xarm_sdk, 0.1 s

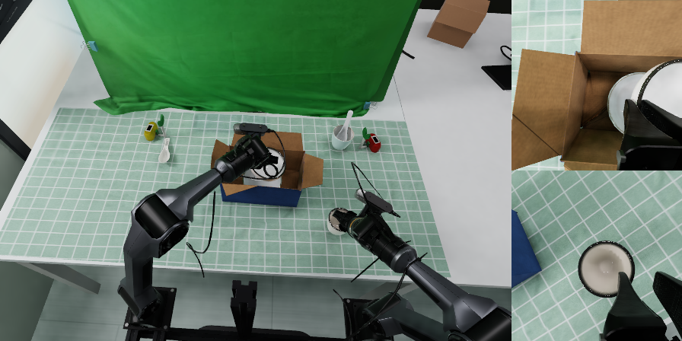R 223 -252 106, 41 -14 -90, -50 -86 -9, 32. L 393 51 149, 44 4 -90, 0 -100 -5, 10. Camera -121 29 938, 52 1 -85, 6 -100 3
right.set_servo_cartesian([223.3, -251.6, 106.3, -174.3, -25.0, -32.6])
right.set_gripper_position(271)
left.set_servo_cartesian([393.1, 50.9, 148.7, -176.9, -26.0, -1.4])
left.set_gripper_position(84)

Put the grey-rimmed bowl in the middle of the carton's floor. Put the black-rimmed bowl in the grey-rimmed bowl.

right.set_servo_cartesian([221.3, -251.7, 105.3, -174.7, -24.7, -32.0])
right.set_gripper_position(281)
left.set_servo_cartesian([389.3, 53.4, 108.7, -176.4, -24.5, -1.5])
left.set_gripper_position(0)
